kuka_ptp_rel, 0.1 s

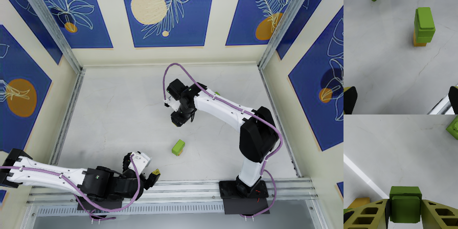R joints 41 105 87 -59 -1 -5, 294 -44 115, 14 15 -98, 73 -69 -1, 31. L joints -98 44 24 -37 -44 -45, 91 98 118, 63 -50 -60, -62 -78 -1, 92. Camera -112 -6 851, 51 0 -86, -2 -100 -1

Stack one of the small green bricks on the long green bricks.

R: PTP_REL {A1 1.06, A2 -1.78, A3 -1.50, A4 0.10, A5 0.28, A6 0.65}
R: GRIP(18.1)
L: GRIP(93.0)
